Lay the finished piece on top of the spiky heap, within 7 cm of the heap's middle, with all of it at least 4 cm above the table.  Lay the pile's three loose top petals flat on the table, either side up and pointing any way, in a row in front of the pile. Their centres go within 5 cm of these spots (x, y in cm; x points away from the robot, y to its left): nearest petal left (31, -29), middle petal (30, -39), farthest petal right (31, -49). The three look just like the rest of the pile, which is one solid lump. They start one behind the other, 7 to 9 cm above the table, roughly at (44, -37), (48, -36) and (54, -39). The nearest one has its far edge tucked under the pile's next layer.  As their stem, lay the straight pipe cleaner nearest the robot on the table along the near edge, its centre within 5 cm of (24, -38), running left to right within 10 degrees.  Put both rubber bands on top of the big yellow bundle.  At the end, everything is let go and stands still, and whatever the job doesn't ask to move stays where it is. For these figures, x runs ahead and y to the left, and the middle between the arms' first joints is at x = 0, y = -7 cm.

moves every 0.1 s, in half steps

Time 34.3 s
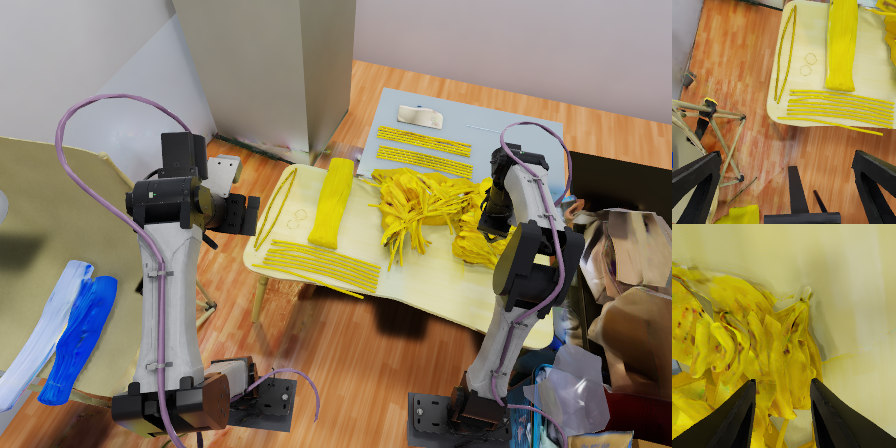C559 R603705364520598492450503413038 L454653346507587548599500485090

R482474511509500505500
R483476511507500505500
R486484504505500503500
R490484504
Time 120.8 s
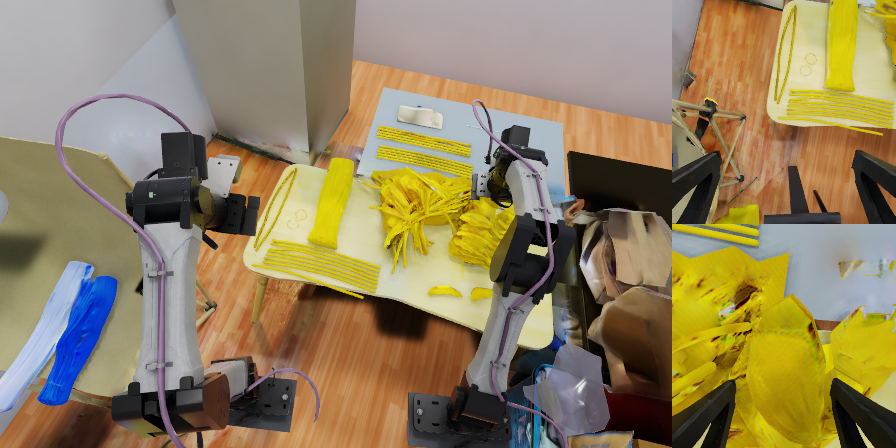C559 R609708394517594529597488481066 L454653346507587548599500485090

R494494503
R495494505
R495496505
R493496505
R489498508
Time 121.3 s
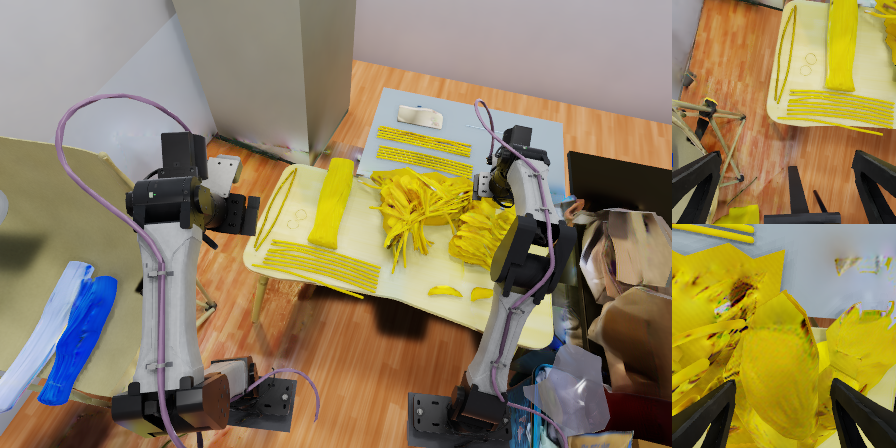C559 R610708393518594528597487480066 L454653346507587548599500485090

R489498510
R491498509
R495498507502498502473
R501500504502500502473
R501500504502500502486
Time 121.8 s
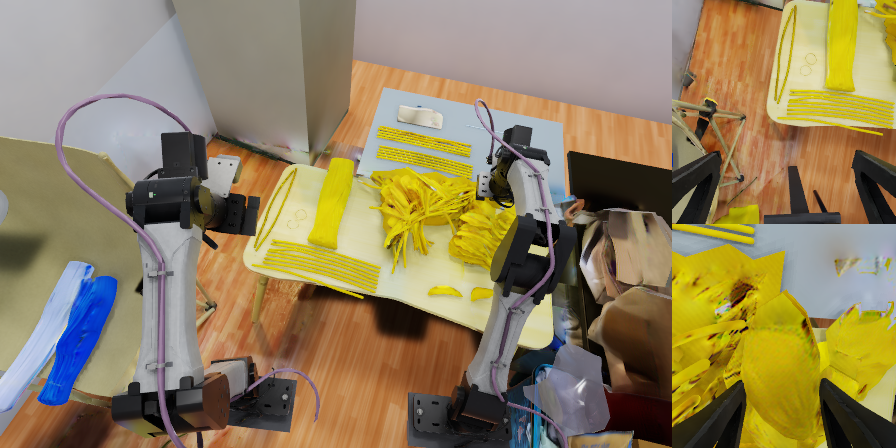C559 R610708393518594528597487480050 L454653346507587548599500485090

R498500502502500502490
R497500505502498502490
R497500505502498502490
R497500505
R497500505
R497500505
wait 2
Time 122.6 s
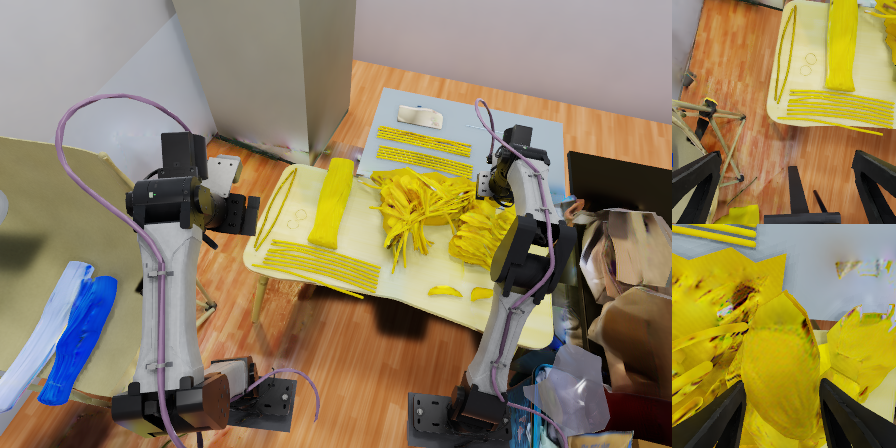C559 R610708394517594529597488480050 L454653346507587548599500485090

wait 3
R499502496
R499492496
R499482496
R500476498
R500472498
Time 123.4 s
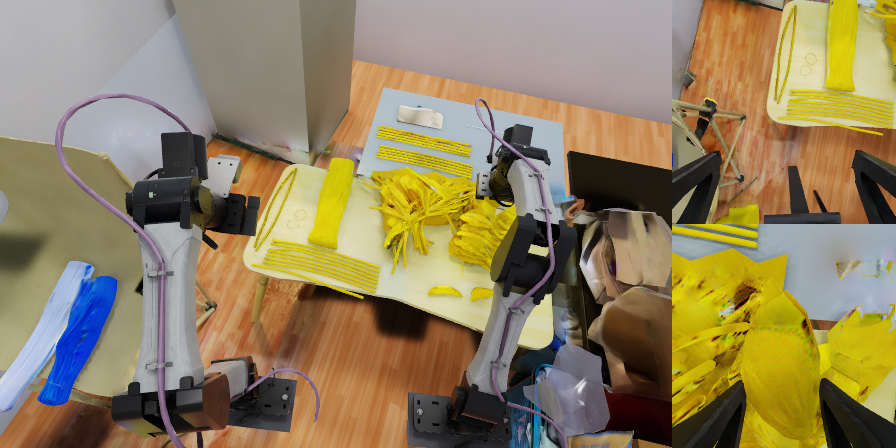C559 R609707394517594529597489481050 L454653346507587548599500485090

R500476500
R499486496
R499492494
R499492496
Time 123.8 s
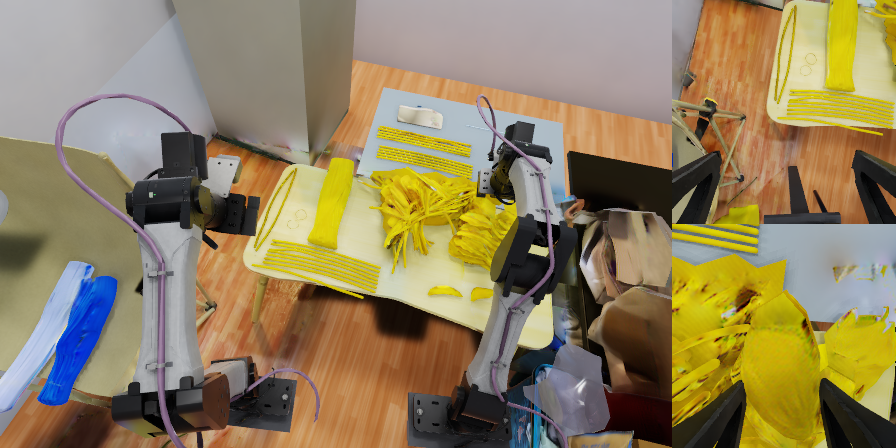C559 R610705394517594530597489481050 L454653346507587548599500485090

R499492496
R500492498
R500492498
R500494500
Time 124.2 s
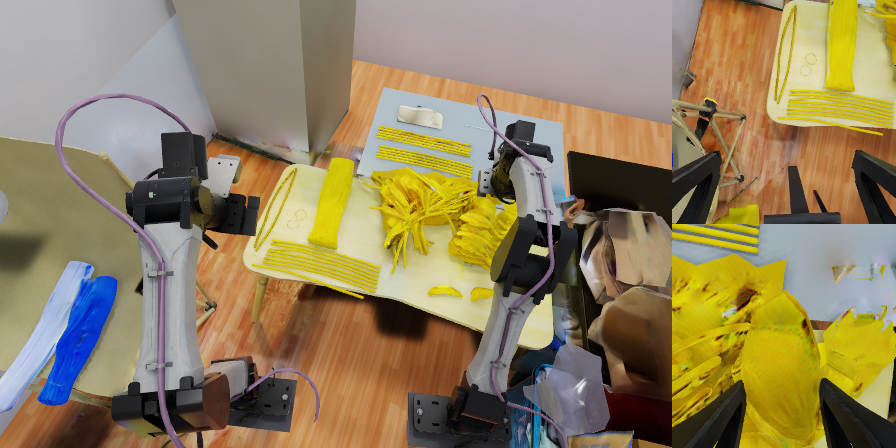C559 R609704394517594529597489481050 L454653346507587548599500485090

hold
hold
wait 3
R499484492
R497470484
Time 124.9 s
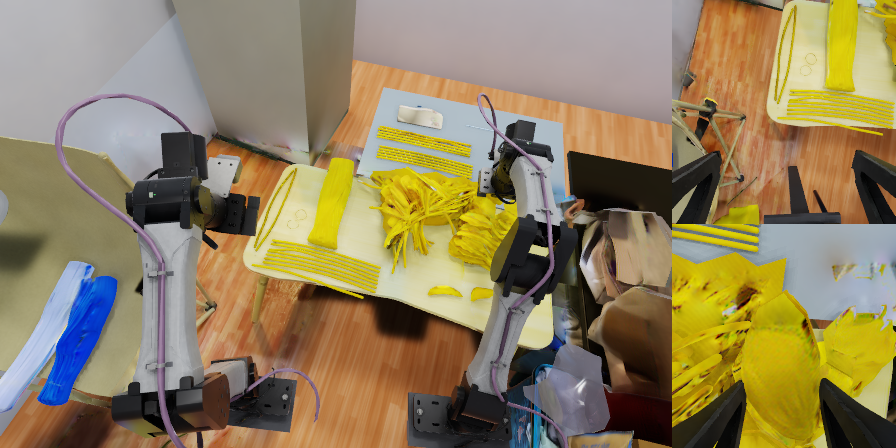C559 R609704394517594528597489481050 L454653346507587548599500485090

R502464449
R509456418
R521470377
R537482366508502499490
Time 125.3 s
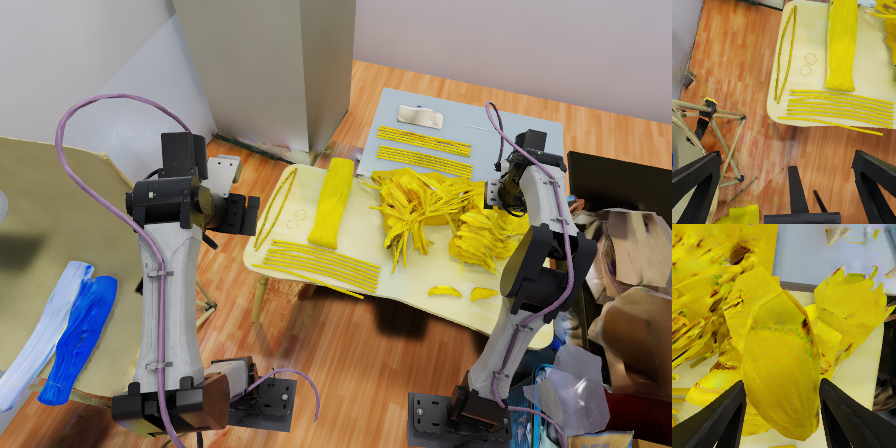C559 R610700378516595525598489481050 L454653346507587548599500485090

R543504362508500497490
R544518367510498496490
R541536378510496496490
R540552386510494496490
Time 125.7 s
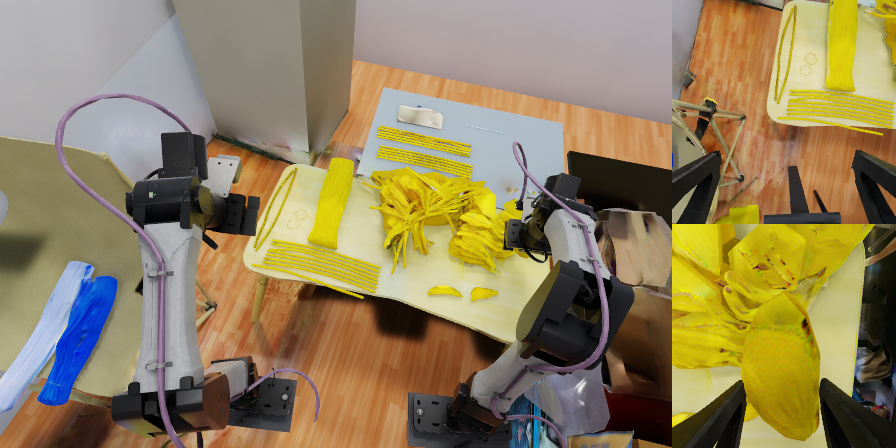C559 R616702354516596525597489478050 L454653346507587548599500485090

R538562407510494496490
R534570422510492496490
R530564447510492496490
R526556459510492496490
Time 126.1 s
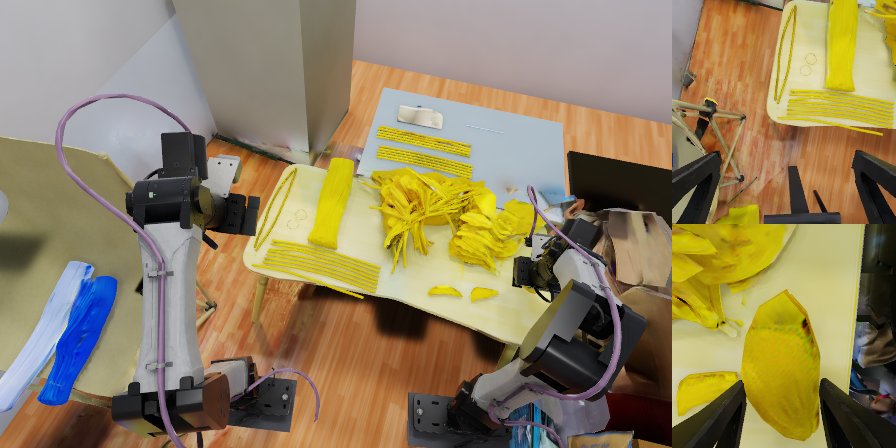C559 R622714336515596525597490478050 L454653346507587548599500485090

R519546477511492494490
R514544486510494496490
R507542493510494496490
R506542497508496497490
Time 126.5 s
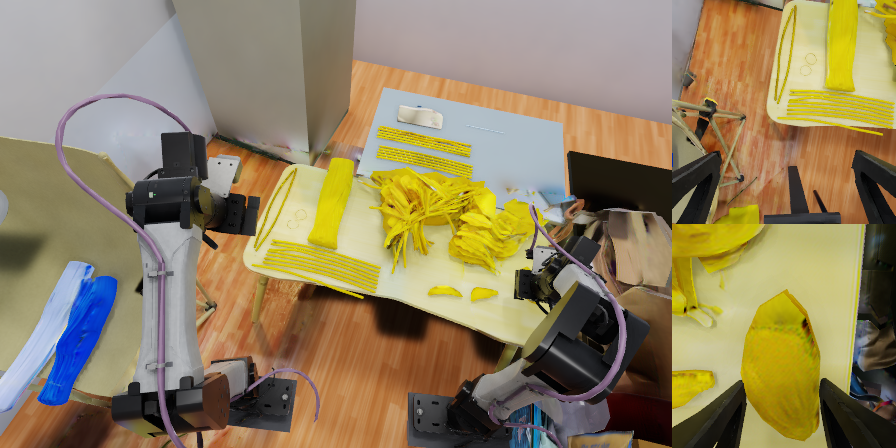C559 R624720332516595528597489480050 L454653346507587548599500485090

R501546496
R499548496
R497546494
R497542492
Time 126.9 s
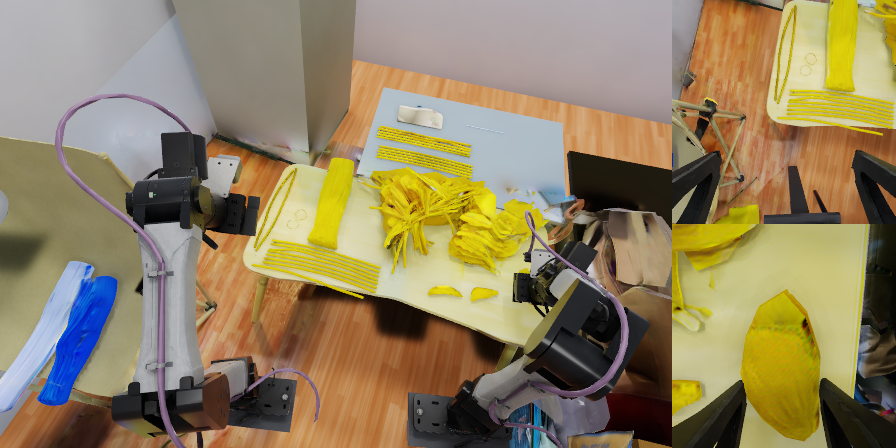C559 R625724333518594530597487481050 L454653346507587548599500485090

R495534493
R492528491
R490526489497500507490
R490528489497500507490
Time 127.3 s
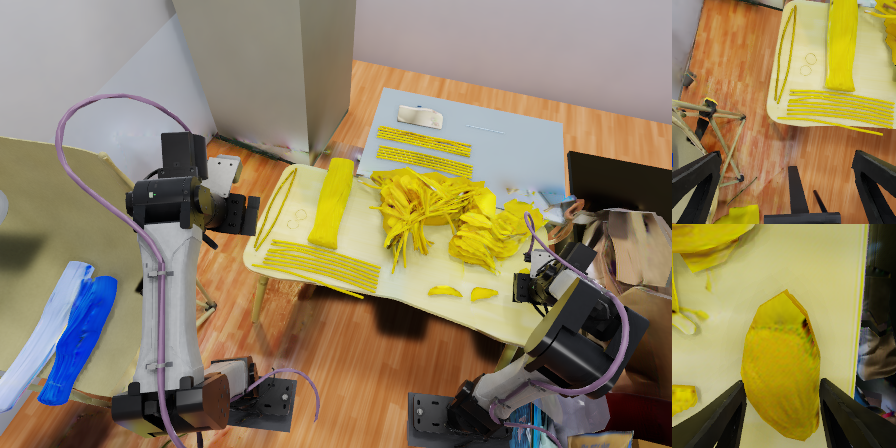C559 R625724333519593531597487481050 L454653346507587548599500485090

R490528487497500507490
R490524489497500505490
R493514493
hold
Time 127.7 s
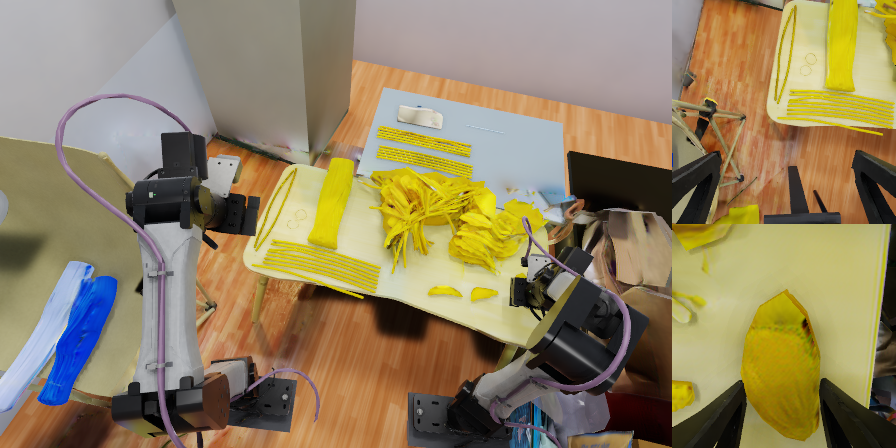C559 R624727331516594529597489481050 L454653346507587548599500485090

hold
hold
hold
hold
hold
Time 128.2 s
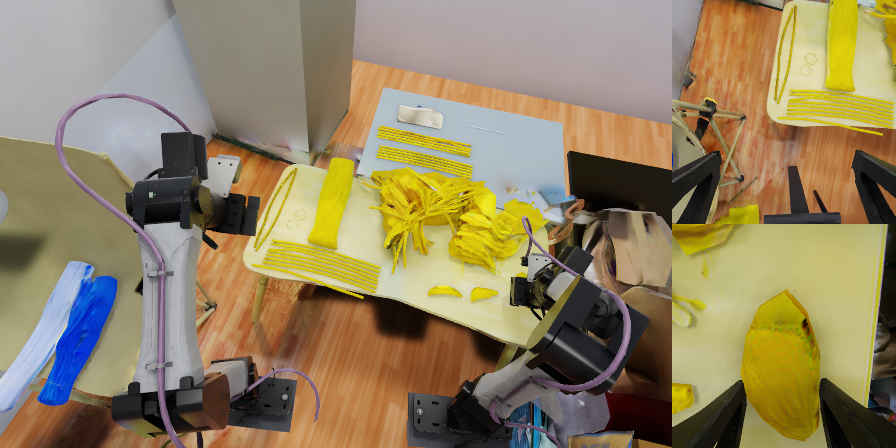C559 R624727332517594530597489481050 L454653346507587548599500485090

R498502498500500502515
R498500498500500500515
R498500500500500500511
hold
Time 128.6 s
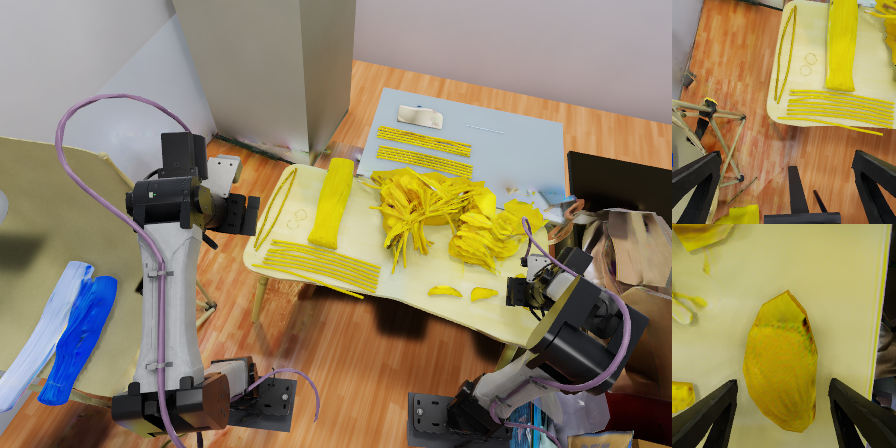C559 R624728331516594530598489481064 L454653346507587548599500485090

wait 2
R502480498
R501462496
R481432493498494500500
R465404496500488498500
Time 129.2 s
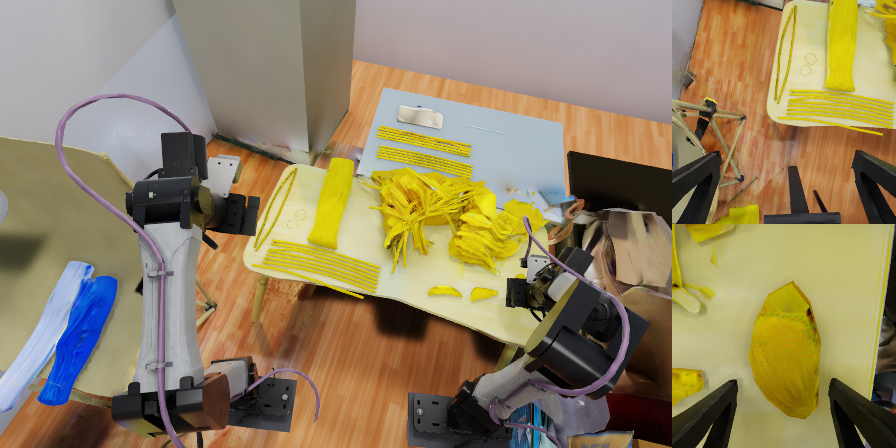C559 R622724330515595528598490481064 L454653346507587548599500485090

R419402503500470498500
R375420504496454501500
R342446497488444504500
R332464486485444505500
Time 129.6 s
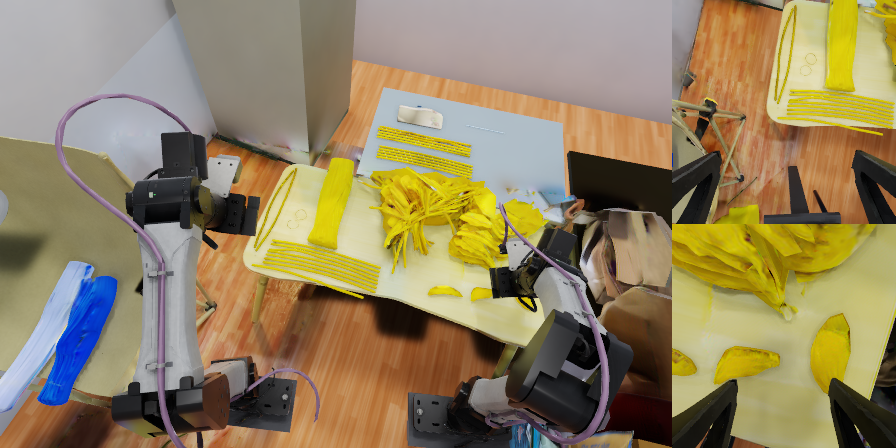C559 R608712334511594533599487501064 L454653346507587548599500485090

R331478481483444505500
R337482482484446503500
R344488485486448500500
R346492488486450500500
